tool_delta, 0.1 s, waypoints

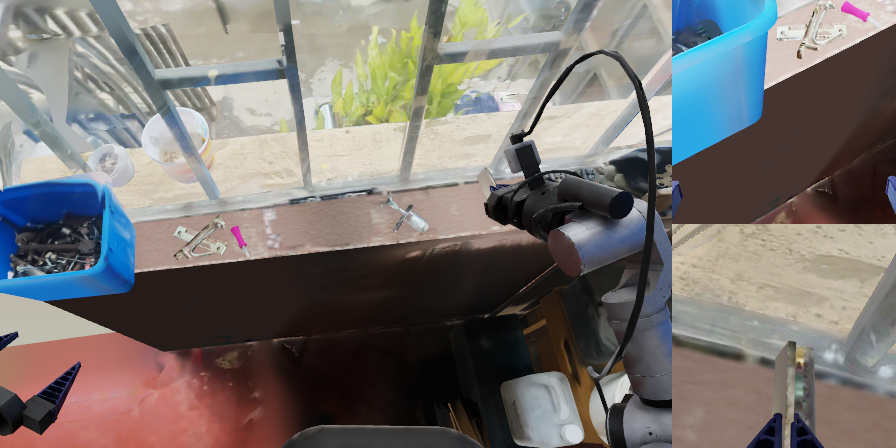R 279 788 403, -24 70 67, 93 -3 36, 6. L -413 670 95, 31 59 74, 92 1 -39, 103. Camera 850, -1 92 39, 100 2 0

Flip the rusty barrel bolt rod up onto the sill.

R539433477498502491494
